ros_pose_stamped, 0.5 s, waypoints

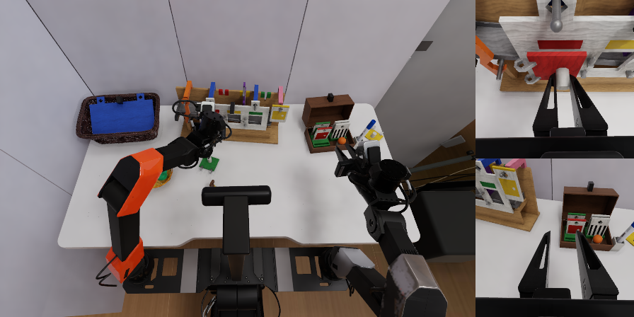R 278 -312 231, 95 18 -26, 18 -98 0, 28. L 439 81 150, 86 -6 -50, -7 -100 -1, 14. Camera -113 -1 855, 50 -1 -87, -1 -100 0
right_pose: {position: {x: 0.2781, y: -0.3116, z: 0.2312}, orientation: {x: -0.789, y: -0.072, z: -0.608, w: 0.057}}
right_gripper: {position: 0.0280}
left_pose: {position: {x: 0.4391, y: 0.0811, z: 0.1500}, orientation: {x: 0.866, y: -0.033, z: 0.499, w: 0.014}}
left_gripper: {position: 0.0144}

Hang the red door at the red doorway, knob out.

right_pose: {position: {x: 0.2780, y: -0.3117, z: 0.2314}, orientation: {x: -0.787, y: -0.071, z: -0.610, w: 0.057}}
left_pose: {position: {x: 0.4503, y: 0.0751, z: 0.1489}, orientation: {x: 0.866, y: -0.034, z: 0.498, w: 0.013}}
left_gripper: {position: 0.0000}
